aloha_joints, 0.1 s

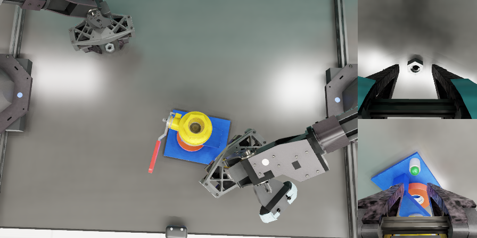R joints 26 13 15 -9 59 -106, -155 -104 88, 10 10 -99, -74 67 0, 34. L joints 27 11 36 -1 43 -78, 139 187 13, -1 0 -100, 27 -96 0, 48. Camera -194 5 811, 18 -1 -98, 3 -100 1
[0.476, 0.189, 0.635, -0.015, 0.746, -1.369, 0.76, 0.461, 0.231, 0.270, -0.158, 1.029, -1.857, 0.54]

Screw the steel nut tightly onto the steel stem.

[0.476, 0.189, 0.636, -0.015, 0.746, -1.369, 0.72, 0.461, 0.231, 0.270, -0.158, 1.029, -1.857, 0.54]
